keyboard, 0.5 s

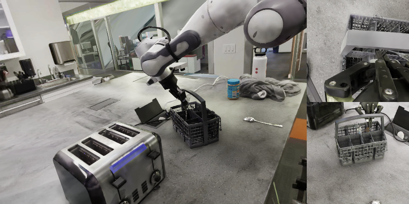R 107 352 861, 49 87 7, 35 -12 -93, 4. Camera 504, -5 36 93, 99 13 0

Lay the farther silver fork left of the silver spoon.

> a27 r30 s14 i8 q11 l6 x4
